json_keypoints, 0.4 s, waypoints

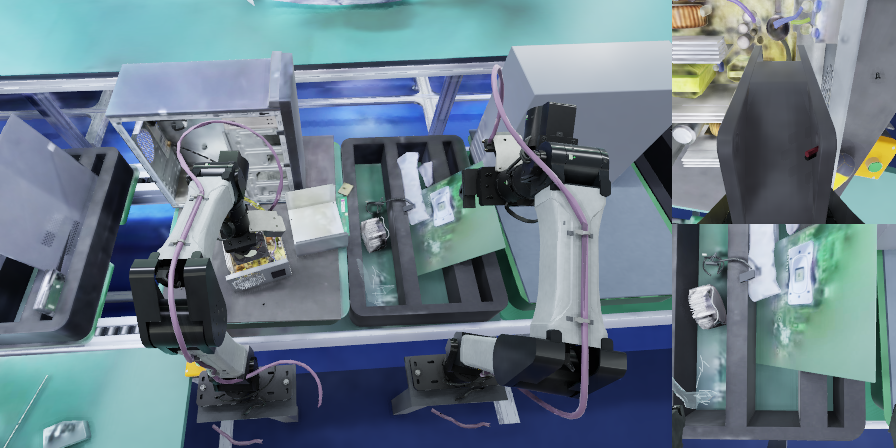R 277 -275 422, 48 1 -88, -2 -100 -3, 90. L 279 229 257, -2 6 -100, -96 -27 1, 25. Camera -111 38 1001, 50 -3 -86, -6 -100 0
{"right": {"points": [220.4, -276.4, 527.8, 278.4, -219.9, 423.7, 276.4, -329.4, 420.8]}, "left": {"points": [281.6, 221.1, 376.8, 257.1, 222.7, 257.2, 300.3, 234.7, 256.9]}}

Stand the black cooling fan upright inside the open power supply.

{"left": {"points": [281.9, 221.0, 335.1, 261.4, 222.8, 215.1, 300.7, 233.7, 215.5]}}
